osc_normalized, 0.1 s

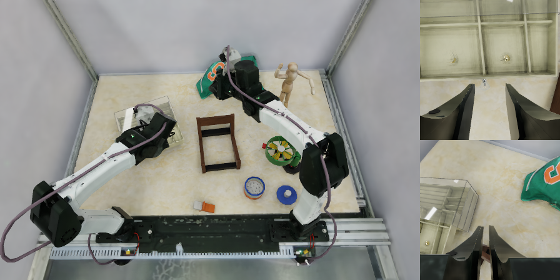R 451 -12 260, 72 62 -32, 56 -78 -26, 7. L 286 198 159, 70 25 -67, 34 -94 1, 35. Camera -165 -23 952, 50 2 -87, 0 -100 -3

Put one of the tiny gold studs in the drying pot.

[-0.085, -0.139, -0.019, -0.028, 0.005, -0.039, 0.68, 0.000, -0.002, -0.003, -0.003, 0.001, -0.004, 0.15]
